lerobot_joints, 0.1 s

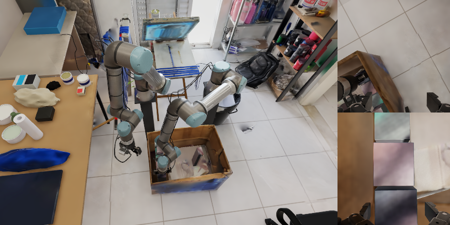R joints -146 2 68 -158 -95 -56, -457 205 -470, 9 3 -100, 0 -100 -3, 88. L joints 236 -59 135 -166 -90 175, -421 398 -106, -1 0 -100, 48 88 0, 87. Camera -1037 220 1119, 60 -7 -79, -12 -99 0
{"right_j1.pos": -146.3, "right_j2.pos": 1.7, "right_j3.pos": 67.9, "right_j4.pos": -158.1, "right_j5.pos": -95.2, "right_j6.pos": -56.2, "right_grip.pos": 100, "left_j1.pos": 236.3, "left_j2.pos": -59.2, "left_j3.pos": 135.0, "left_j4.pos": -166.0, "left_j5.pos": -89.7, "left_j6.pos": 175.0, "left_grip.pos": 100}

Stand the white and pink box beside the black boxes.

{"right_j1.pos": -145.5, "right_j2.pos": -0.9, "right_j3.pos": 70.4, "right_j4.pos": -158.2, "right_j5.pos": -95.2, "right_j6.pos": -55.3, "right_grip.pos": 100, "left_j1.pos": 236.3, "left_j2.pos": -59.2, "left_j3.pos": 135.0, "left_j4.pos": -166.0, "left_j5.pos": -89.7, "left_j6.pos": 175.0, "left_grip.pos": 100}
